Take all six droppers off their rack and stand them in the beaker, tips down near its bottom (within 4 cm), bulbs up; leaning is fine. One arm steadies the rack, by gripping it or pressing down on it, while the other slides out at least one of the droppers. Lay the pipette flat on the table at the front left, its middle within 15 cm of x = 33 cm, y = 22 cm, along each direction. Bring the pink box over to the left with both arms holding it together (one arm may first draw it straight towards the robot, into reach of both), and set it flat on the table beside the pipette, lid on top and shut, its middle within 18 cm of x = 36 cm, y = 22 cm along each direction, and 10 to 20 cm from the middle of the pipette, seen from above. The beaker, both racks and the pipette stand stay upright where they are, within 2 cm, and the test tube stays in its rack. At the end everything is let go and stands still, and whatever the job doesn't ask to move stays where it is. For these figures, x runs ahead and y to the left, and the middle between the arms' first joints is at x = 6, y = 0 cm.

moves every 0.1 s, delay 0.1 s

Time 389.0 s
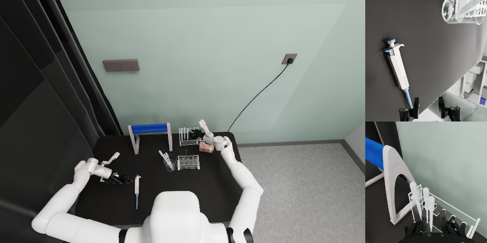C548 R513755450434534566571500571023e588727332 L413774360571571496571429501035e365695291

R498497501
R498497501
R498497500
R498496500
R499496500
R499497501
R499497501
R499497501
R499497500
R499497500
R499497500
R499498501
R499498500
R494501505
R489503510
R486505513
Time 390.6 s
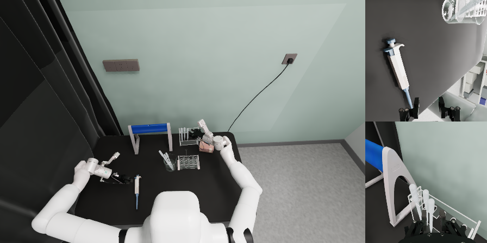C548 R512755452433534567571500571023e586727333 L413774360571571496571429501035e365695291

R486506513
R491504508501500500484
R496502502501500500484
R500502500500500500490
R500502500
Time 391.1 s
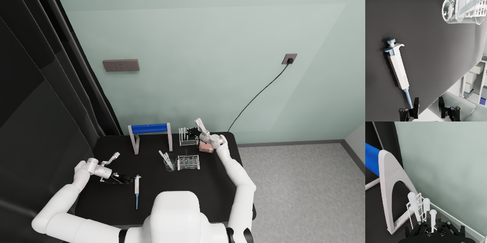C548 R507756455433533567571500571007e580727336 L413774360571571496571429501035e365695291

R500502500
hold
hold
R500500493
R501499486
R502498476
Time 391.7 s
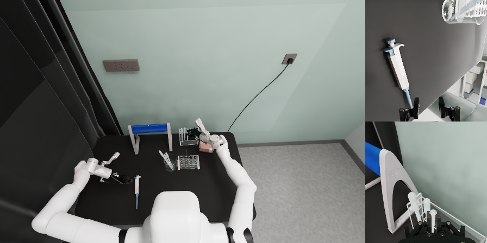C548 R507756454433533567571500571006e581728335 L413774360571571496571429501035e365695291

R502496471
R496486469
R490476469
R482465465
R477462462500499500500
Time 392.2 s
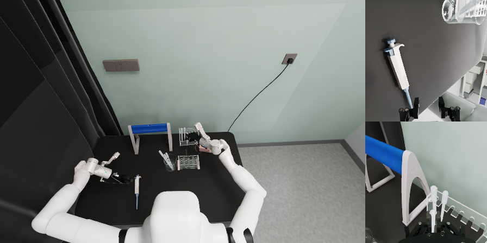C548 R505750440434534567571500570006e592729328 L413774360571571496571429501035e365695291

R467468459498499499500
R462476458496499499500
R454486458495499498500
R451492460495499498500e476516509
R453495463495498499500e472517510
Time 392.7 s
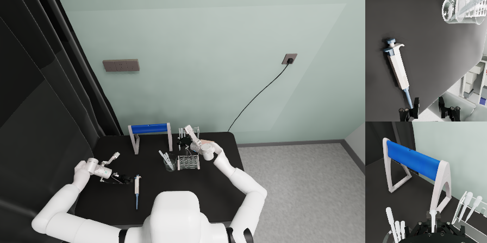C548 R489739420436541565572502570006e592730328 L413774360571571496571429501035e365695291

R458495467495498499500
R470496477496499499500
R479496483
R491498493
R496499496
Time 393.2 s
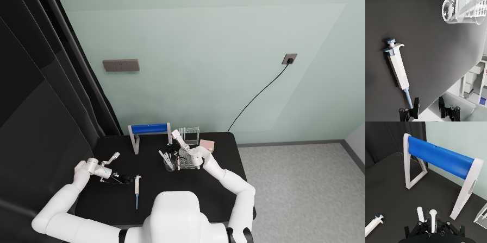C548 R474738408436546561571505570006e581735331 L413774360571571496571429501035e365695291

hold
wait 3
R501506501499500500500
R501513501498500499500
R503528503497500498500
R504540504496500498500
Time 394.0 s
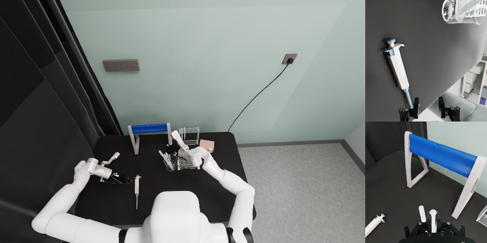C548 R473740408436547560571506571006e581736331 L413774360571571496571429501035e365695291

R505549504494501497500
R505550504494501497500
R504543503496500498500
R503536502497500499500
R503530502
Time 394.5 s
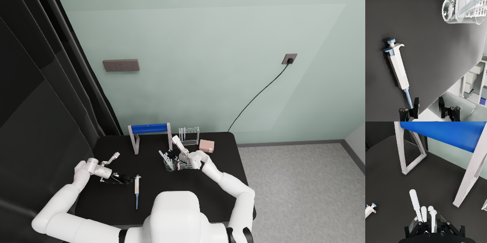C548 R475761410437553557571509570006e581739329 L413774360571571496571429501035e365695291

R503526502
R503518501499500499517
R503512501500500499517
R502505501500500500513
R501504500
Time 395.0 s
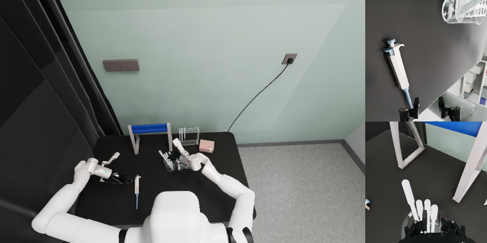C548 R475770410438554556571509570021e582741327 L413774360571571496571429501035e365695291

R501502500
hold
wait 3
R502494499501500499500
R503486499502500499500
R505468500505499499500
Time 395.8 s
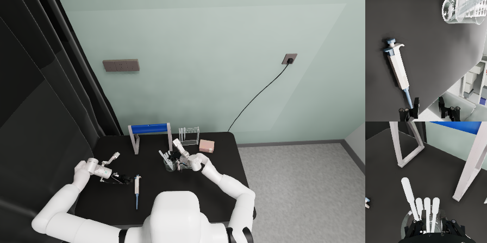C548 R476769410438555556571509570023e582740327 L413774360571571496571429501035e365695291

R507454501507499499500
R516446508508500500500
R524445515509500501500
R536460529508501503500
R543475539507501504500
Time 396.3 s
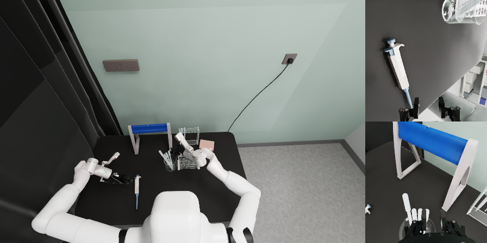C548 R481750412437549560570502571023e587735328 L413774360571571496571429501035e365695291

R549490546506502503500
R548493548505501504500
R540505550504501503500
R534513554504502503500
R518522548502501502500
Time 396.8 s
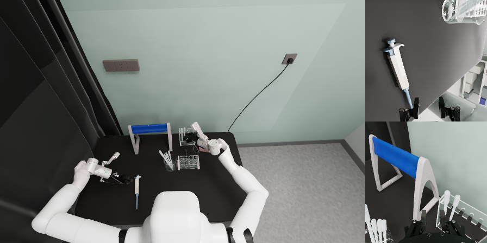C548 R502744434434537565570500572023e594728327 L413774360571571496571429501035e365695291

R508526543501501501500
R501520530e473504515
R500514521501501501500
R499504511
R500502503
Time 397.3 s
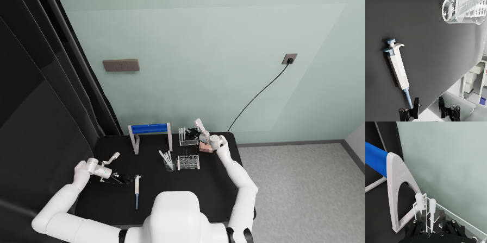C548 R507754452433533567571500571023e582729334 L413774360571571496571429501035e365695291

hold
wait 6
R495502505
R490505510
R486506512
R486507512
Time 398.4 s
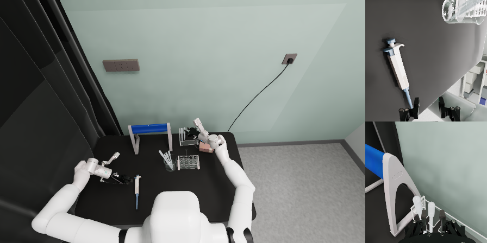C548 R504755455433533567571500571023e578729336 L413774360571571496571429501035e365695291

R492504507500500499484
R497502502500500499484
R500500500500500500489
hold
hold
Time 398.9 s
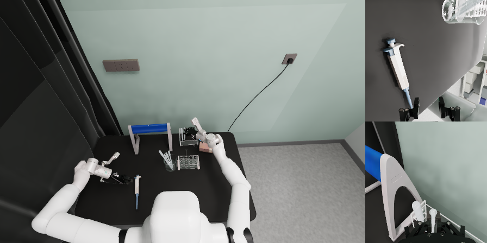C548 R501757457433533567571500571007e574729338 L413774360571571496571429501035e365695291

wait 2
R501499492
R502498484
R502496474
R501494468
R494479464
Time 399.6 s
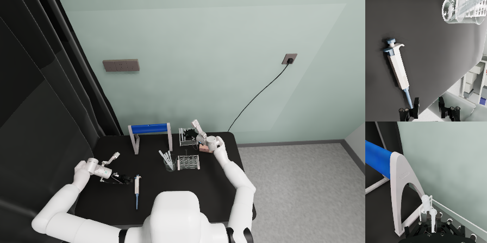C548 R502755452433533567571500571007e580730335 L413774360571571496571429501035e365695291

R488466463
R477459457499499499500
R470464453497499498500
R459475451495499496500
R453486451494499495500
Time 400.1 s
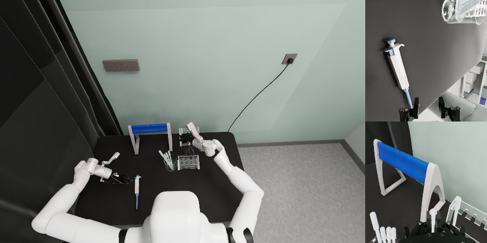C548 R493741429435538566572501570007e588732329 L413774360571571496571429501035e365695291

R450492453493498495500e471514510
R453494458493498496500e466514511
R465494470495499498500
R476496479497499498500
R489498491
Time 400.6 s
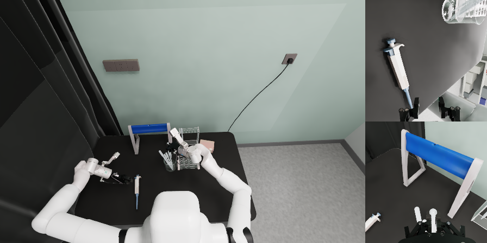C548 R473738410438551560571503570007e577736333 L413774360571571496571429501035e365695291

R495498497e501495503
Re505494502
R502500502
hold
hold
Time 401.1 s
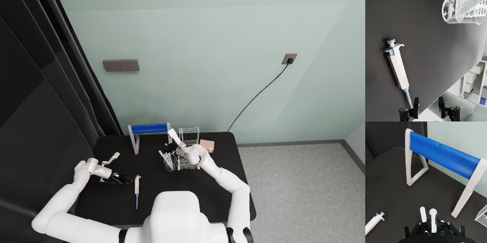C548 R471738408438551559571503571007e575736334 L413774360571571496571429501035e365695291

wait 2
R501507501
R500514501498500499500
R501530501496500497500
R500540502495499497500e505496500
R500548502494499496500e504496500
R503549504494500495500
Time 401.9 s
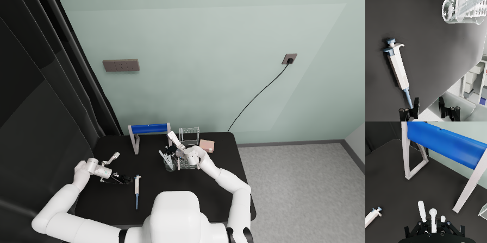C548 R471750409440556557571505571007e576736333 L413774360571571496571429501035e365695291

R501541503495500497500
R499535501496500498500
R499528501
R498525500
R499518499500500500517
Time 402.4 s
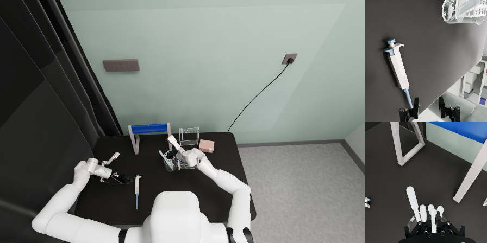C548 R472767411443562554571505570007e576737333 L413774360571571496571429501035e365695291

R499511498500500500517
R498505498500499500513
R499502499
hold
hold
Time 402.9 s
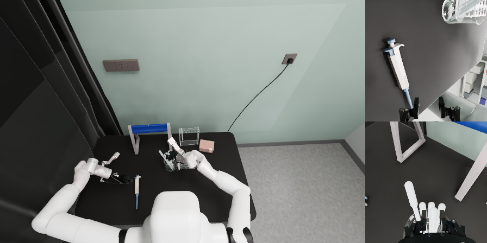C548 R472771411442562553571505570023e576738332 L413774360571571496571429501035e365695291

hold
R501491499501500500500
R503483499503500501500
R505462499506500503500
R508448499509500505500
R519443509511500506500
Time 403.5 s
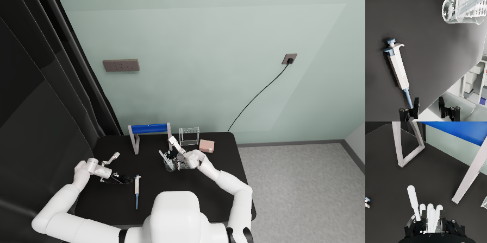C548 R473762410441557557571503571023e580737331 L413774360571571496571429501035e365695291

R531447518511500507500
R544464532509501506500
R551480540507501506500
R551497549506501505500
R547504554505501504500
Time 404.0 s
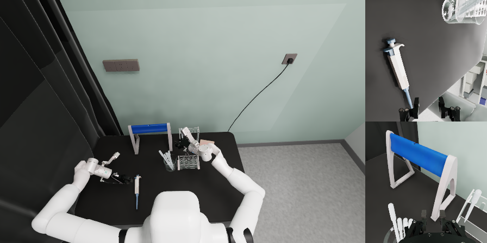C548 R490743424434540564570500572023e590730329 L413774360571571496571429501035e365695291

R530517553503501503500
R515523551502502502500
R502522535
R500515524501500501500
R499506512e488504505
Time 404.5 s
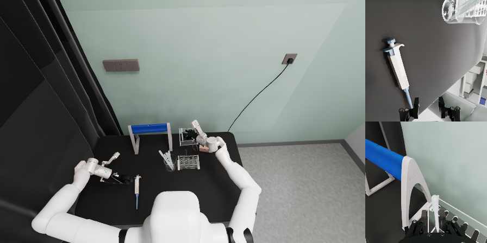C548 R501751447433534566571500571023e586729333 L413774360571571496571429501035e365695291

R499503503
R498500499
R498500499
R498500499
R498500499
R498500499
R498500499
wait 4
R494502505
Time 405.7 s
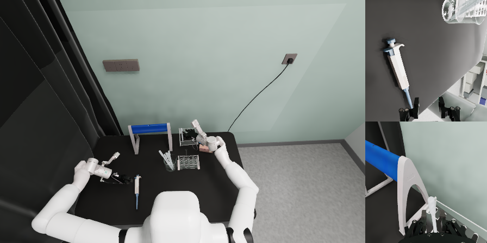C548 R501752448433533567570500571023e583729334 L413774360571571496571429501035e365695291

R489505510
R486505512
R486506512
R492504507500500500484
R497501503500500500484
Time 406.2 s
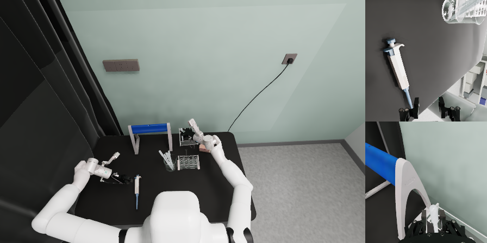C548 R496754452433533566570500571023e576729337 L413774360571571496571429501035e365695291

R501500501500500500489
hold
hold
hold
R501498492
R502497484
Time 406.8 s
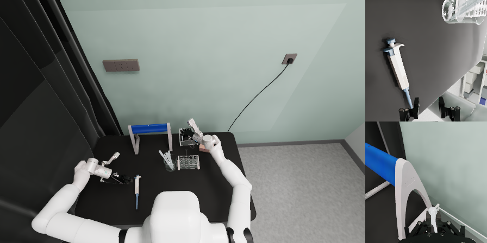C548 R495754452433533566570500571008e576729337 L413774360571571496571429501035e365695291

R503495475
R503492469
R498474468
R494459469
R486446467500500499500
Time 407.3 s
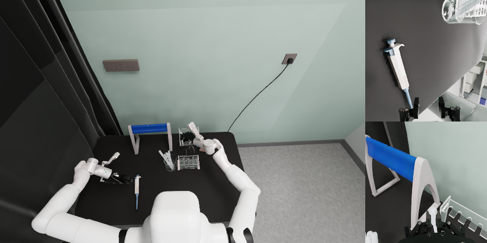C548 R495748439433534566570501571008e586731331 L413774360571571496571429501035e365695291

R481445464
R467455460498499496500
R459469458494499494500
R451480458493499493500e463503519
R451487463493499493500e458503519
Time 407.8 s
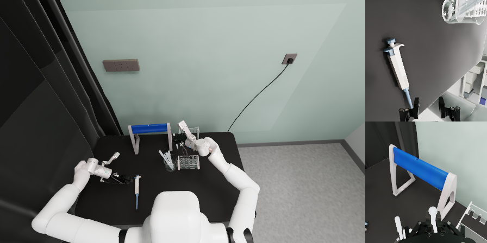C548 R482730420437545564571500570008e583729334 L413774360571571496571429501035e365695291

R461493472495498495500
R474493482498499497500
R490496493
R495497497e502492503
Re506491502
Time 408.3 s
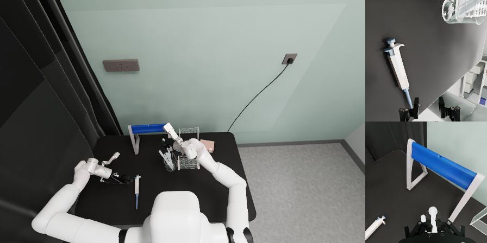C548 R468727409439553560570500571008e570729339 L413774360571571496571429501035e365695291

R503500502
R502501502
R502501501
R502500501
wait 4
R500507501499500499500
R500514502498500498500
R498530503496500497500e505493501
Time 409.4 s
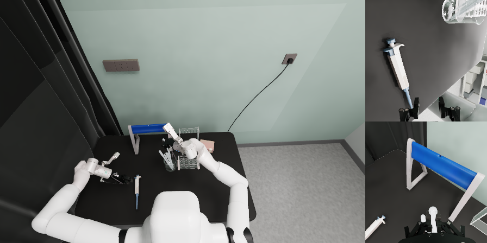C548 R468728410440554560571500571007e572727339 L413774360571571496571429501035e365695291

R497541503495500496500e505492501
R499548504495500494500
R499549504494500494500
R497544502495500496500
R497537502497500497500
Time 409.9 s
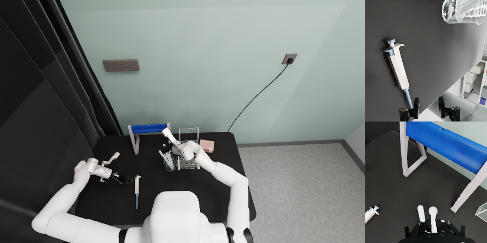C548 R467748412445562555571500571007e572727340 L413774360571571496571429501035e365695291

R497530501e500499500
R497526501e501498500
R500517501500500499516
R501511501500500500516
R500506500499500500512
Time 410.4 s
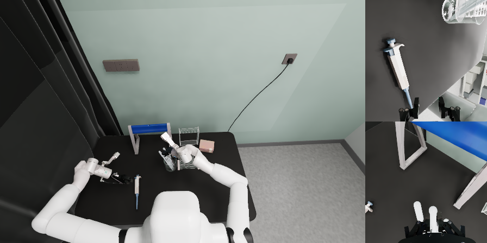C548 R466760412446564554570500571016e571727339 L413774360571571496571429501035e365695291

R501504500
hold
hold
hold
R501492499502500502500
R503484499505500504500
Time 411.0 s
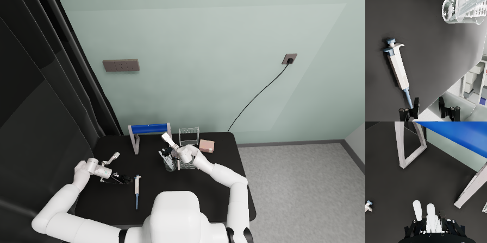C548 R466760412445564554571501571022e572728339 L413774360571571496571429501035e365695291

R514470500508502507500
R523461499510503509500
R543468502506508506540
R559482504501513503540
R567491506498516500532
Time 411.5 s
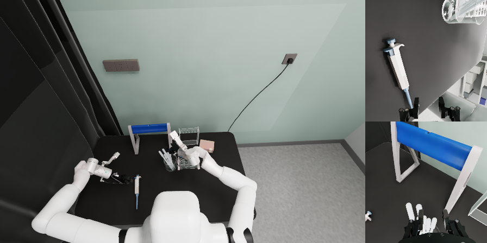C548 R479746413444552565576501565043e584728334 L413774360571571496571429501035e365695291

R567495506496516499513
R567496507496516499500
R568496508496517499500e521502480
R566503511496518498500e516504483
R564509514495519499500
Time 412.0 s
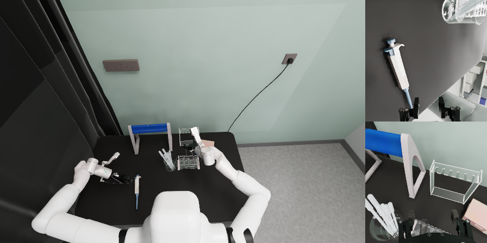C548 R512744417466558574592503540065e596728325 L413774360571571496571429501035e365695291

R559522520494521499500
R555530525495522498500
R540543528494521498500
R530550530494520498500
R522551528494518499500
